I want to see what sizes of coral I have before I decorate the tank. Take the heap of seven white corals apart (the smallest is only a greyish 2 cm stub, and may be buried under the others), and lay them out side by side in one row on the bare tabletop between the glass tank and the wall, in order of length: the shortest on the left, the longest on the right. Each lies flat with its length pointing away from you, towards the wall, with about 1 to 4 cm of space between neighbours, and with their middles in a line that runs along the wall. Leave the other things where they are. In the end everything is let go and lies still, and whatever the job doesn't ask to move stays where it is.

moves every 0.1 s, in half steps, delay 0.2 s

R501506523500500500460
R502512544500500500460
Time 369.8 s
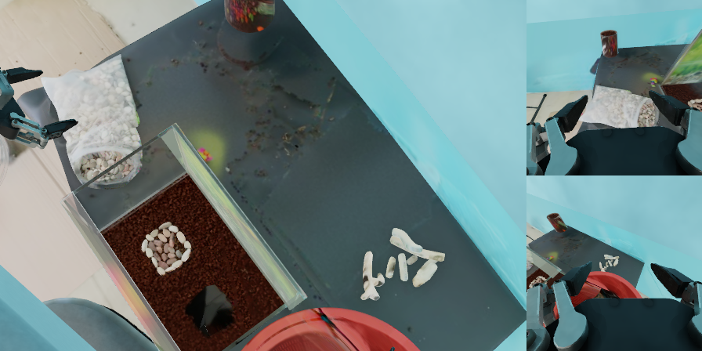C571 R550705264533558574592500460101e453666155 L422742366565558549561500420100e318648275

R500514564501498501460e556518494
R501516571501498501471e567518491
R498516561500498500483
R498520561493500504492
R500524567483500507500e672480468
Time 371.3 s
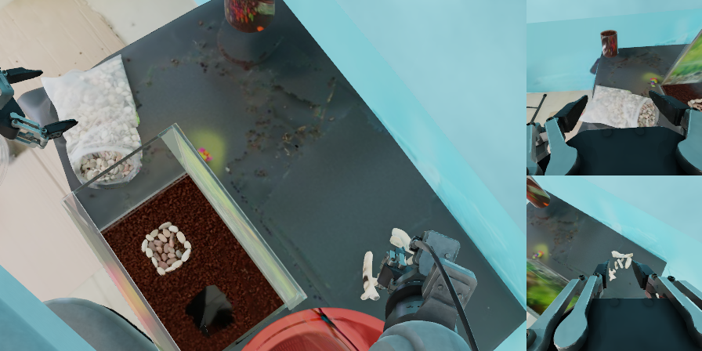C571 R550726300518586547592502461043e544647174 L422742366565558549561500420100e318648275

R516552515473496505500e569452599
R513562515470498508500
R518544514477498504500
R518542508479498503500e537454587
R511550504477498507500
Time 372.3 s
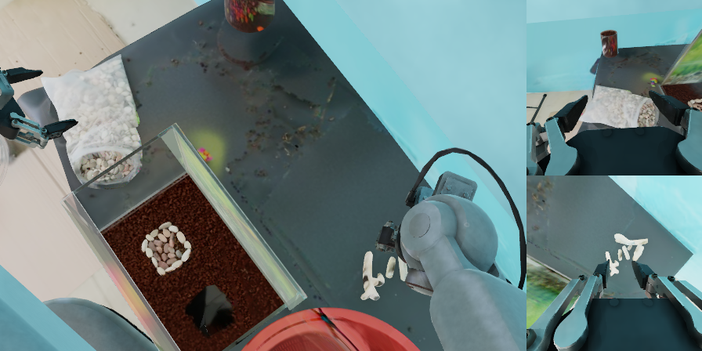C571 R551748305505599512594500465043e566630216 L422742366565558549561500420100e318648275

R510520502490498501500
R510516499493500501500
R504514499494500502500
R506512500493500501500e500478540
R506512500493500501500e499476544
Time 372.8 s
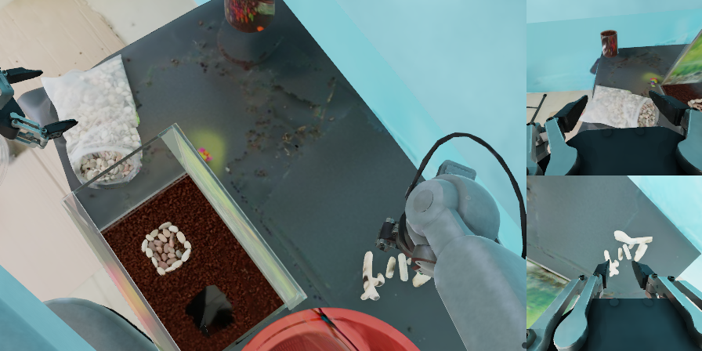C571 R551753306501600505594500466043e566627226 L422742366565558549561500420100e318648275

R507510502
R507508499497500500500
R501506499e499484523
Re499484520
R506500498
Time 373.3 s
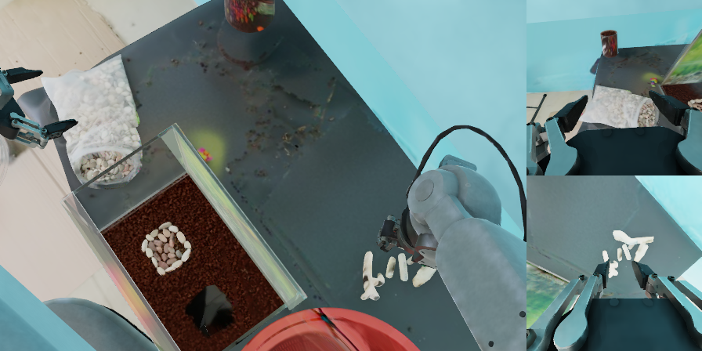C571 R551756306500600501594500466043e566623233 L422742366565558549561500420100e318648275

hold
hold
hold
hold
R502528496500496500479
R505550490500494500479
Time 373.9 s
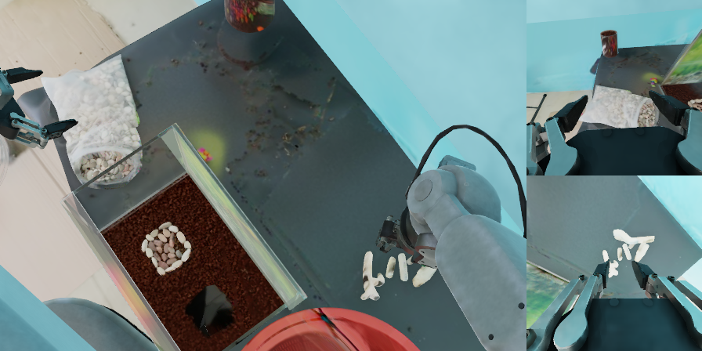C571 R551756306500600500594500467043e566622236 L422742366565558549561500420100e318648275

R503556482497494500486
R501538486e494494535
R500530494e492486542
R507526496
R504526496
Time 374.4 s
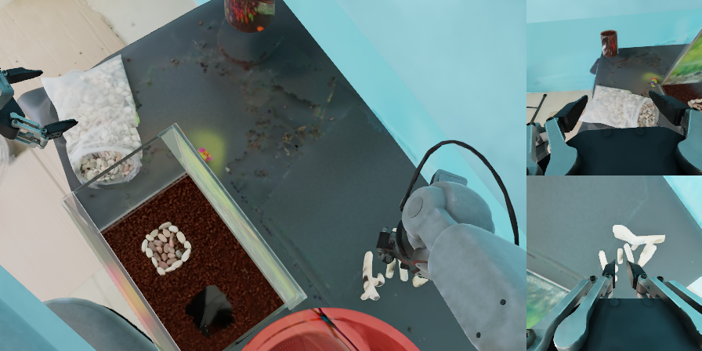C571 R551766304500600501596500470023e565624240 L422742366565558549561500420100e318648275

R499524496e492496531
R497520497e491490535
R504512496
R504512499
R500514500
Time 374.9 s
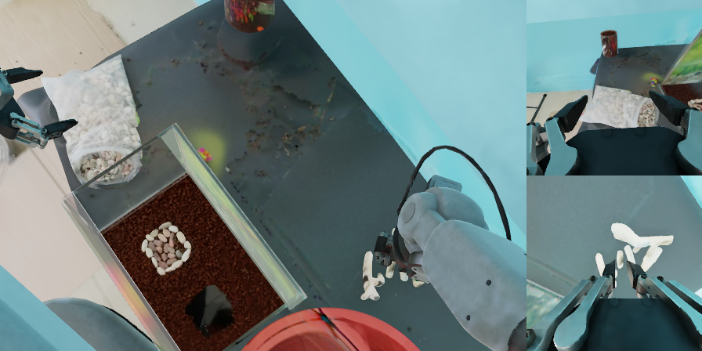C571 R552771304500600500595500470023e563623247 L422742366565558549561500420100e318648275

R497516497e491494529
R499514496e491488532
R506506492
R504500499
hold
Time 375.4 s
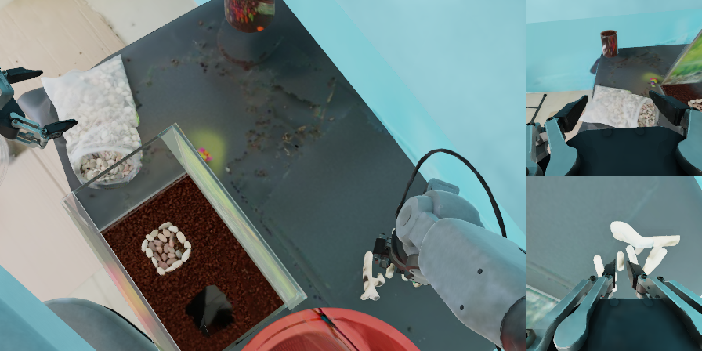C571 R552774304500600500595500470023e562622251 L422742366565558549561500420100e318648275

hold
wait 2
R501500501500498500478
R500500503500498500478
R500500500500500500488
R500500497500500500489e493486519
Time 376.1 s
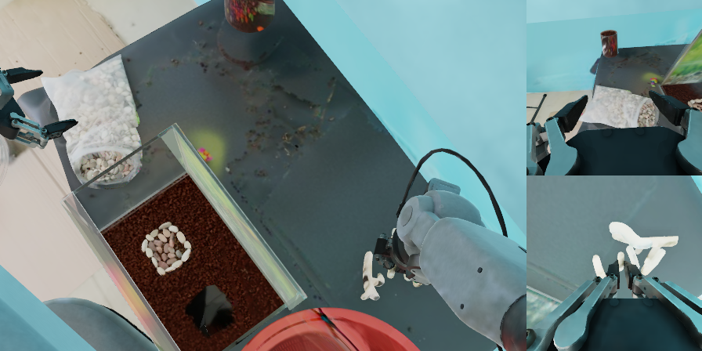C571 R552774304500600500596500471012e561621252 L422742366565558549561500420100e318648275

R500486497500500500489e495474518
R502472496499498499489
R500448497
R497432497
R499454501
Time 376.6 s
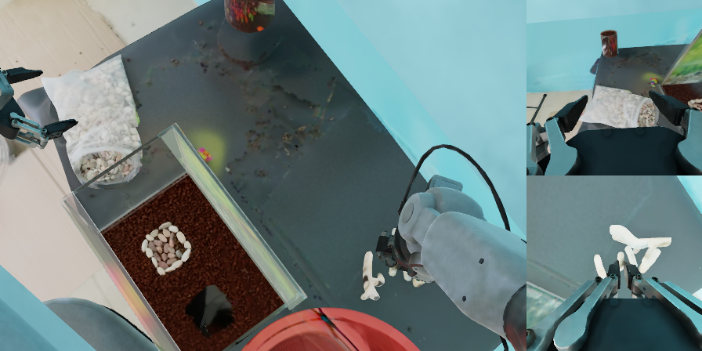C571 R552768304501600500596499471012e561617253 L422742366565558549561500420100e318648275

R497484500
R496500493
R498500494
R499500496
hold
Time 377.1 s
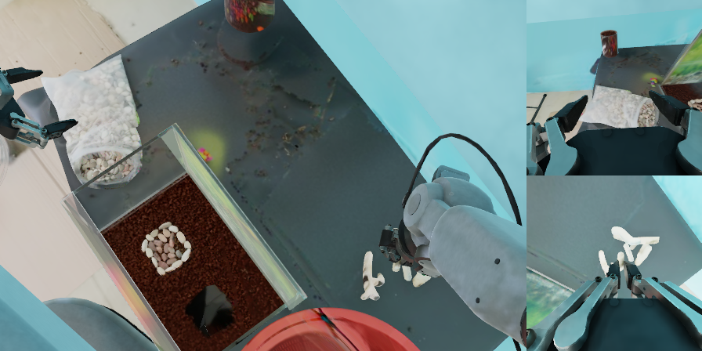C571 R552762304501600500596500471012e562612252 L422742366565558549561500420100e318648275

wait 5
R482500519500508500490
R462500539500516500490
R445500559501518501490
R448500559501518501490
R453500555503516500490
R454500554501518499490
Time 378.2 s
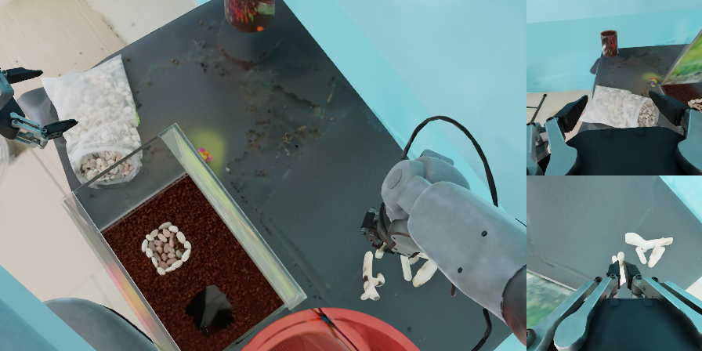C571 R543762313500600499591500458012e559614257 L422742366565558549561500420100e318648275

R450502555500518500490
R445500559501518501490
R469500538503512500490e497538500
R469502538501512499490e502548493
R456504544501518501490
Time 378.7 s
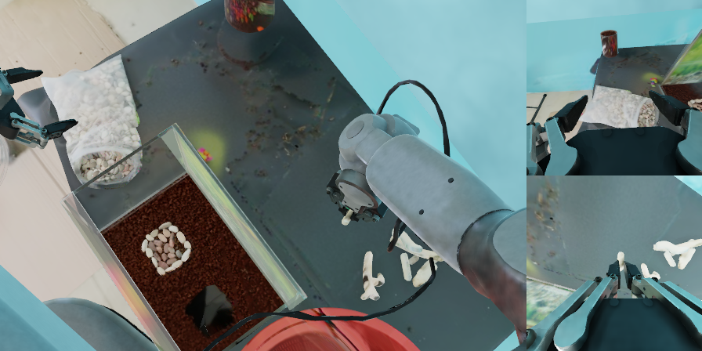C571 R532761325501600500584499446012e555619266 L422742366565558549561500420100e318648275

R437500561503518503490
R467500538500512500490e492548499
R469500538500512500490e493562493
R456502544501520501490
R441500560503520503490
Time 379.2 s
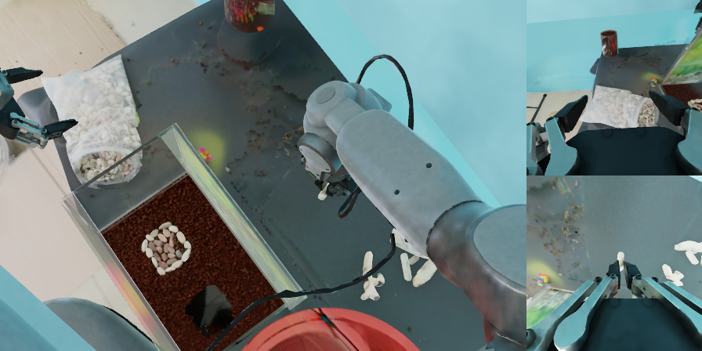C571 R524762334502600499576498435012e552630267 L422742366565558549561500420100e318648275

R464500537501510501490e483552502
R472502535501512499490e482564495
R455506543500520503490
R441502557503520503490
R469500538501512501490e471550507
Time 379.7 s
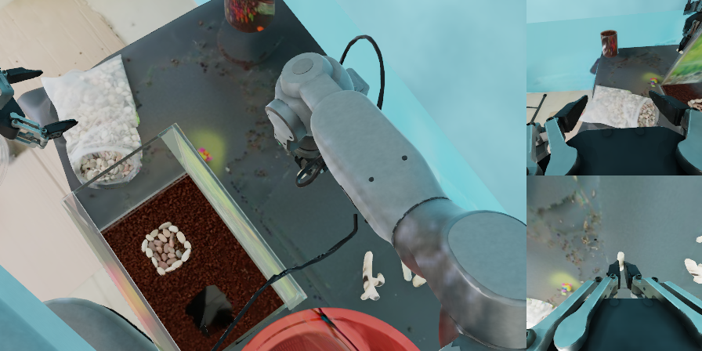C571 R514762343501600499567499426012e548642269 L422742366565558549561500420100e318648275

R482518522500510500490e472566493
R478534520500514503490
R473536518500512503490
R483528517500510500490e467548499
R494516511500506500490e477546489
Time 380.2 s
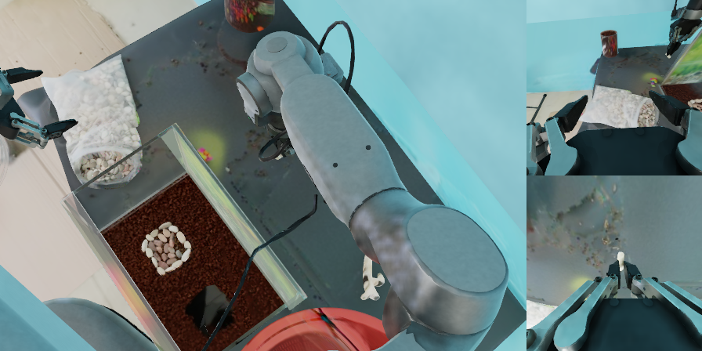C571 R506766352500600500558500419012e539653273 L422742366565558549561500420100e318648275

R489518502
R497518503
R497518500
R497516500e488522492
R500516500e486524491
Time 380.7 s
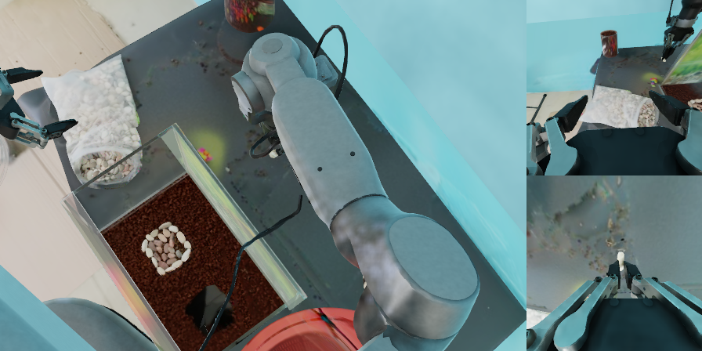C571 R505770353500600500556500417012e534660273 L422742366565558549561500420100e318648275

R494516500
R497514500
R499512501
R499506501
R497504500
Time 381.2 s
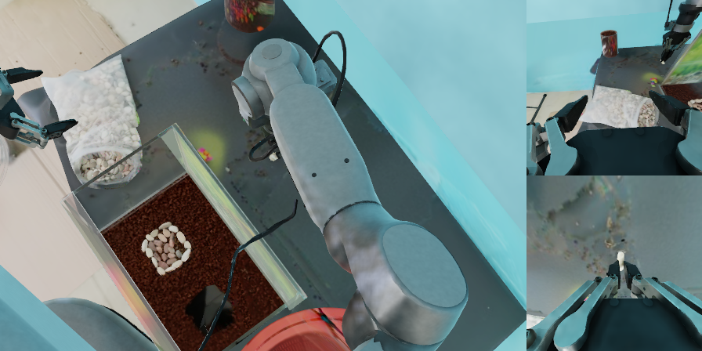C571 R505773353500600500556500417012e532663272 L422742366565558549561500420100e318648275

hold
hold
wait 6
R501500501500502500514
R501500501500500500513
R500500500500500500511
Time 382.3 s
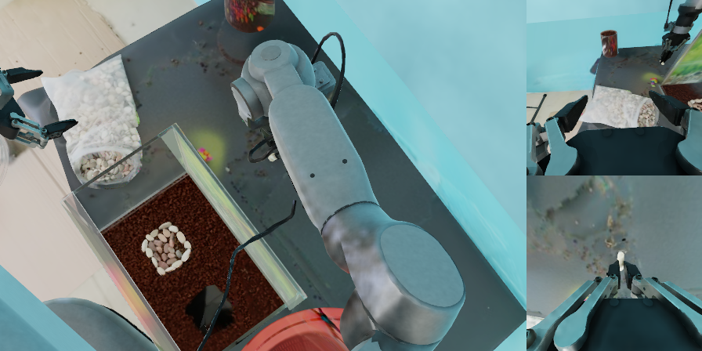C571 R505773353500600500556500417012e532663272 L422742366565558549561500420100e318648275

hold
hold
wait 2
R500476500
R500454500
R510434494503488500500
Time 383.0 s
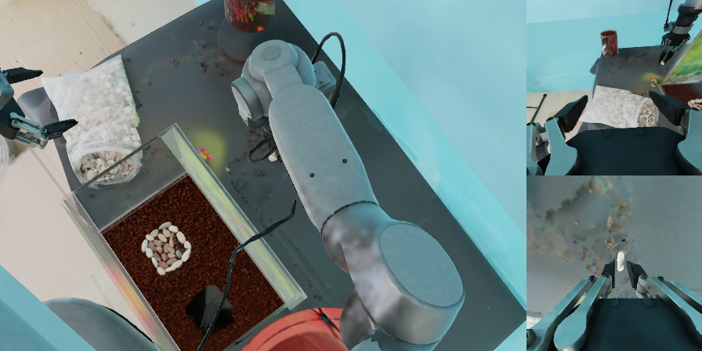C571 R505773353500600499555499417024e534662271 L422742366565558549561500420100e318648275

R520428480503476500500
R532454461500472500500
R537480451500472500500e544488447
R537496451500478500500e537492451
R531498451500478503500
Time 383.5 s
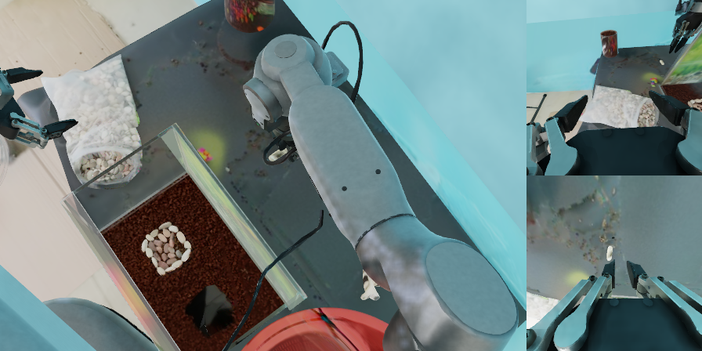C571 R511761346501600500570499428024e543657264 L422742366565558549561500420100e318648275

R537498448500472500500
R538498453501476499500
R536498453500478500500
R539498447500474500500
R540498451500478500500e532460467
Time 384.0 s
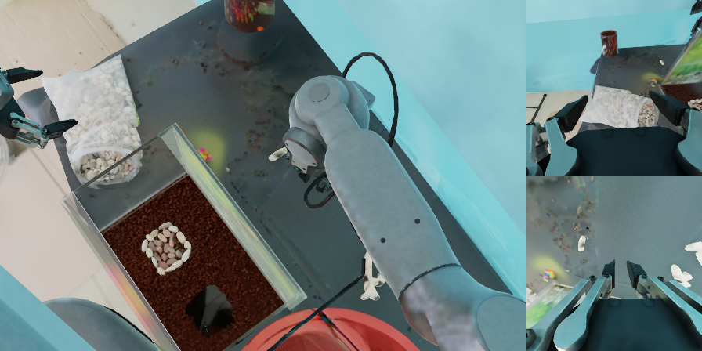C571 R520761333500600500583500444024e552652252 L422742366565558549561500420100e318648275

R536498450500476500500e532452469
R544496447499472499500
R541500450499478499500
R537500451500478500500
R536498450499476501500e526414499
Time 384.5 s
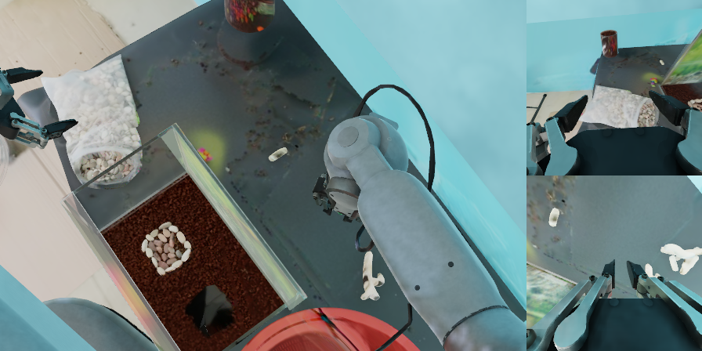C571 R531762320501600500593499464024e559643243 L422742366565558549561500420100e318648275

R544496450497478497500e521418503
R533496471500488497500
R521498476499490499500
R519498476500488500500e507464502
R519498476500490500500e505460503
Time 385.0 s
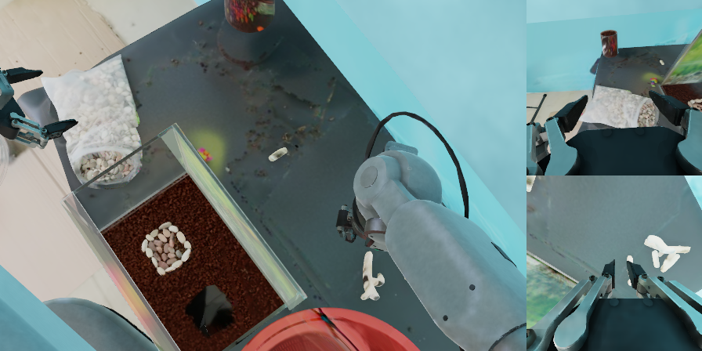C571 R537762311500600500598500479024e564631241 L422742366565558549561500420100e318648275

R521498479499492499500
R515498484499492499500
R512498487500494500500
R508498488500496500500e499462520
R509498489500496500500e497454530
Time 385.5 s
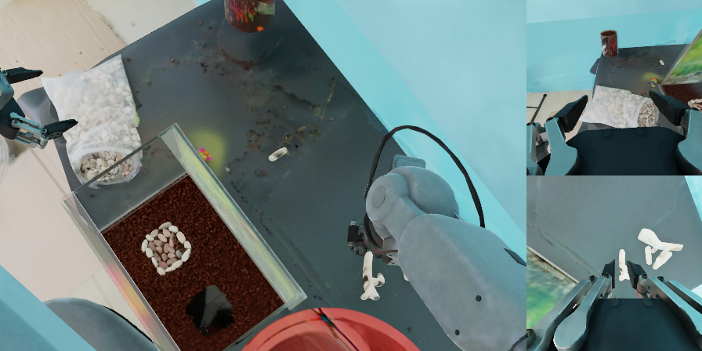C571 R541762307500600500599500487024e564625241 L422742366565558549561500420100e318648275

R515496490499494499500
R515498487499494499500
R507498493e494472521
R503498497e494474524
R506498500
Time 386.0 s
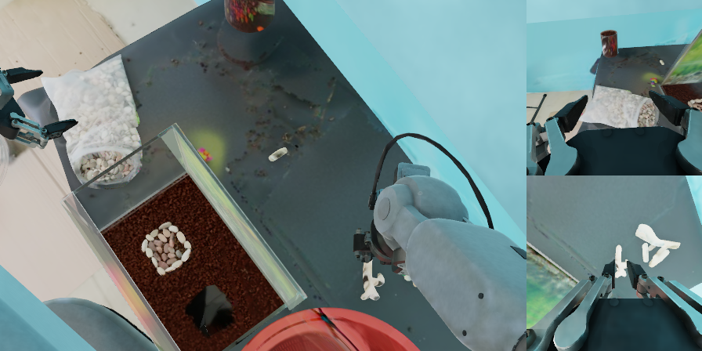C571 R542762304499600500600501490024e564619244 L422742366565558549561500420100e318648275

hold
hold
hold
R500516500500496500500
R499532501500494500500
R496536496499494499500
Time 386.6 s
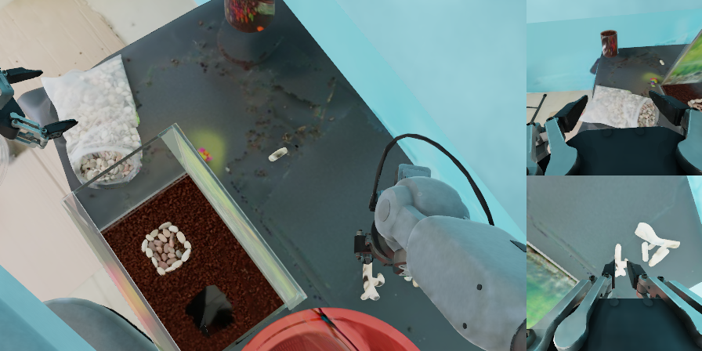C571 R543762305500600501600500492024e563617247 L422742366565558549561500420100e318648275

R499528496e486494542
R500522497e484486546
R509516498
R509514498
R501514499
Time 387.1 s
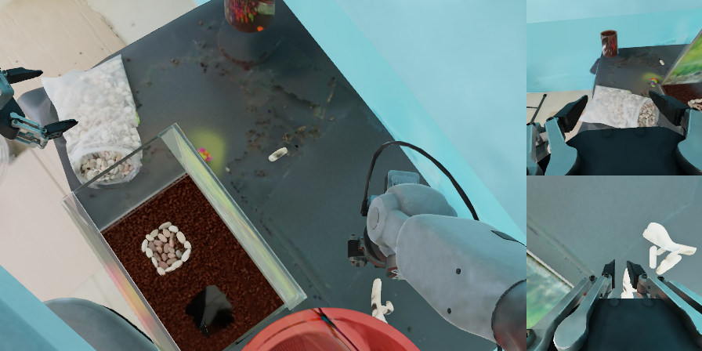C571 R542769304501600500600499495024e561618254 L422742366565558549561500420100e318648275

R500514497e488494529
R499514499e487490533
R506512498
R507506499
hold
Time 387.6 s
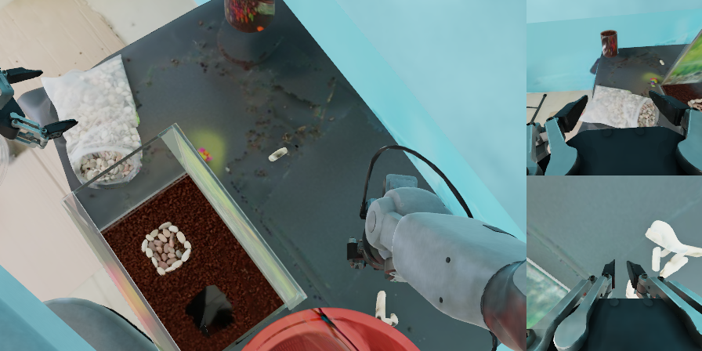C571 R542773304501600500600499495024e559618258 L422742366565558549561500420100e318648275

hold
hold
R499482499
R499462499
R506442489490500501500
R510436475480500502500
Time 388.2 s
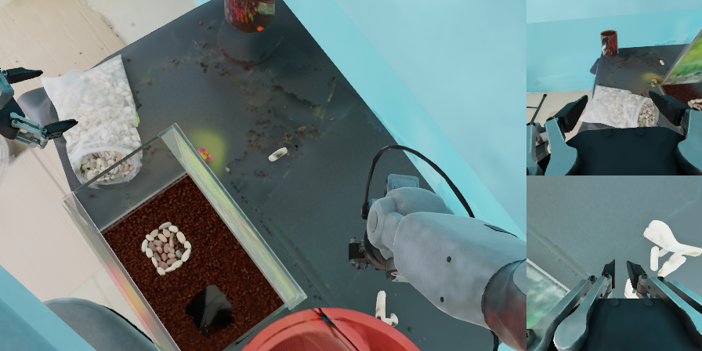C571 R542770304501600500600499495024e558616259 L422742366565558549561500420100e318648275

R514458474483500502500e481448533
R513484475487500501500e476462542
R522498470489498496500
R517498477493500498500
R511498482494500500500e480482531
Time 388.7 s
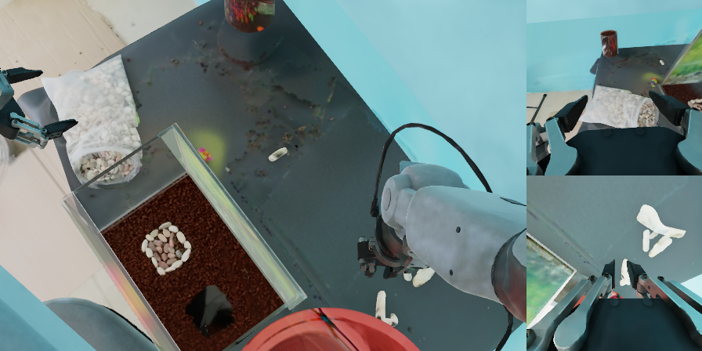C571 R545762297499599486600500495024e556606264 L422742366565558549561500420100e318648275

R509498486494500500500e472478541
R513496488495498497500
R512498487496500498500
R508498488494500500500
R506498489e480490526
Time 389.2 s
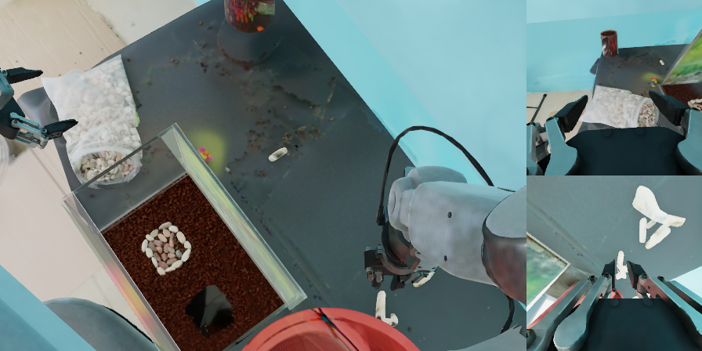C571 R546762293499598482600500495024e552604269 L422742366565558549561500420100e318648275

R504500496e481490524
R507498496
hold
hold
hold
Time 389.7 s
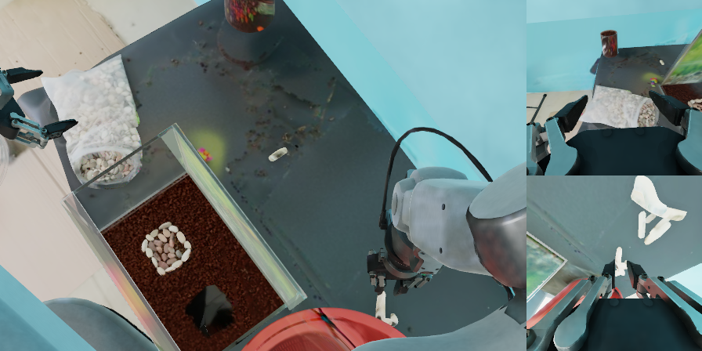C571 R547762292500598480600499495024e550603272 L422742366565558549561500420100e318648275

R500508494
R501518486
R500530482
R501532486
R502530493e493524514
R503524495e492520515
